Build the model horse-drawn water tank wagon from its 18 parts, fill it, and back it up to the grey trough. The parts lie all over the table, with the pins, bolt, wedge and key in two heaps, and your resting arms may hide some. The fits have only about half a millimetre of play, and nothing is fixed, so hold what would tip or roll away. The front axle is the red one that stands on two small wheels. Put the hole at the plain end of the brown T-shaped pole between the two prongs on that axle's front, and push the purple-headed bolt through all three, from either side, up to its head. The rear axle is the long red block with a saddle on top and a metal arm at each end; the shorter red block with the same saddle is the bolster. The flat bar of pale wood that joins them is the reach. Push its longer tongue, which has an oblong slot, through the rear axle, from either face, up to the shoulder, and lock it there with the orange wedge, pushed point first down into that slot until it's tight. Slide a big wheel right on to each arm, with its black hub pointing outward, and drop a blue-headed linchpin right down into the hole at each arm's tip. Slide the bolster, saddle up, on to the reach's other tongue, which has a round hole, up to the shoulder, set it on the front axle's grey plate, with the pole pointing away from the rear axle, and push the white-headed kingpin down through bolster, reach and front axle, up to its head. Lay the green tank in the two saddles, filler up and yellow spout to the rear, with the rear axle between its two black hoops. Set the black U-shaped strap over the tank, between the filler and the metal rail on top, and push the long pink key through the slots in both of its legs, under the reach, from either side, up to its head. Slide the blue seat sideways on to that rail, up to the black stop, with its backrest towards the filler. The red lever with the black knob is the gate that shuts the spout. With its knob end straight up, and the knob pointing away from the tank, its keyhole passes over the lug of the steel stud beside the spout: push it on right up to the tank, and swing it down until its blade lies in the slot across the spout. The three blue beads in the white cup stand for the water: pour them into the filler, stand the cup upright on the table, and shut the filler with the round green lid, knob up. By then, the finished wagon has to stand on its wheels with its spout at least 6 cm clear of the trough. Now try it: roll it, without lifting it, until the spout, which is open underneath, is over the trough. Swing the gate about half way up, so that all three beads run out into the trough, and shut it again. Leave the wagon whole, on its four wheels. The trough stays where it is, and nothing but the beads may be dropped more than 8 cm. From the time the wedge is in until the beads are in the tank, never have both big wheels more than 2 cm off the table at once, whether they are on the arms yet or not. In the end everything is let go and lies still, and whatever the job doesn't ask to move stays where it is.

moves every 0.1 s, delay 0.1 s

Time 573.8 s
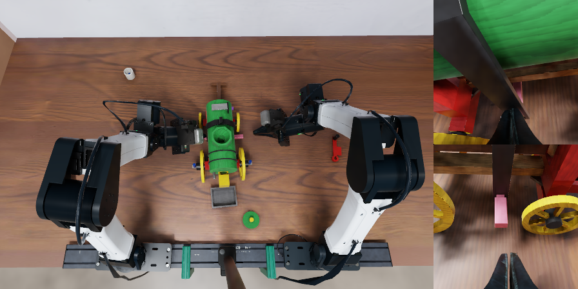C571 R527685328413550498496498600000 L486682326583551524510529405000

R501506494498500502500
R501506494497500502500
R501506494497500502500
R501505495
R501503496
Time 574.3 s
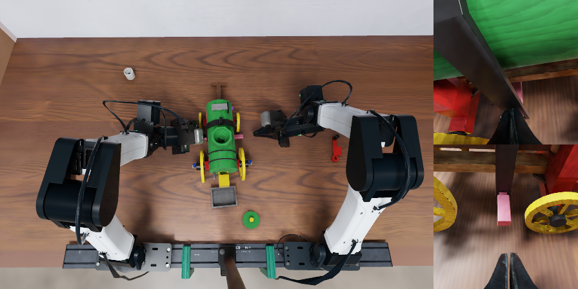C571 R527687327413549497496499600000 L486682326583551524510529405000

R500501498
hold
hold
hold
R494503500
R489505500
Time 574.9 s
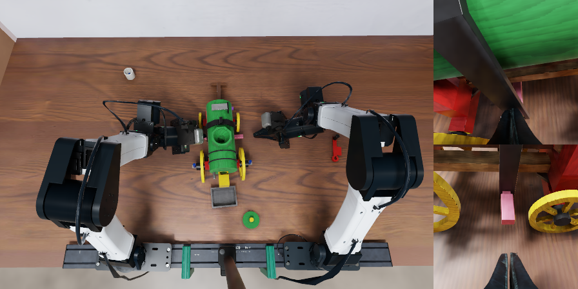C571 R527687326412548497496499600000 L486682326583551524510529405000

R485506500
R482506498
R486505497497500499500
R489504498497501499500
R490504499
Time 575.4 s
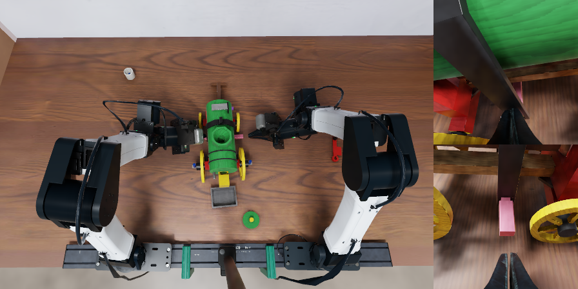C571 R523689326412548498496497600000 L486682326583551524510529405000

R492504499
R494503499497501499500
R495502500
R496502500
R496502499
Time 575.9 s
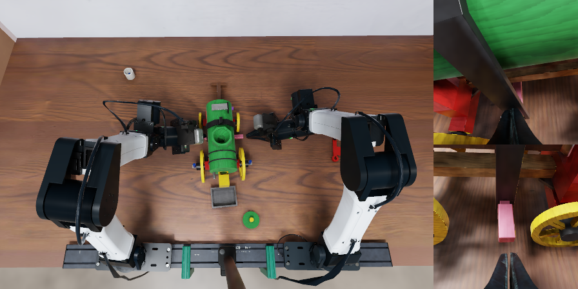C571 R522689326412547498497499600000 L486682326583551524510529405000

R496502499
R497501499
hold
hold
R499501501
